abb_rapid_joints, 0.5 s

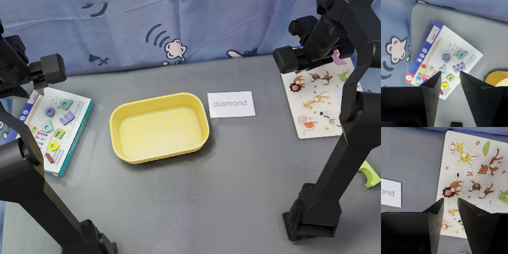R joints -15 115 93 -67 0 -22, 373 -331 87, 3 0 -100, 12 -99 1, 21. L joints 16 117 108 -80 0 7, 377 334 140, 1 0 -100, 14 -99 0, 29. Camera -22 42 784, 37 -7 -93, -16 -99 1
T_ROB_R: MoveAbsJ [-15.0,115.3,93.1,-66.5,-0.4,-22.0], vmax, fine, tool0;
T_ROB_R: g_MoveTo 21.4;
T_ROB_L: MoveAbsJ [15.7,116.6,107.6,-80.4,0.0,7.2], vmax, fine, tool0;
T_ROB_L: g_MoveTo 29.5;

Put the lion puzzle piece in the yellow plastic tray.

T_ROB_R: MoveAbsJ [-16.0,119.0,91.8,-63.2,0.6,-23.7], vmax, fine, tool0;
T_ROB_R: g_MoveTo 21.6;
T_ROB_L: g_MoveTo 29.7;
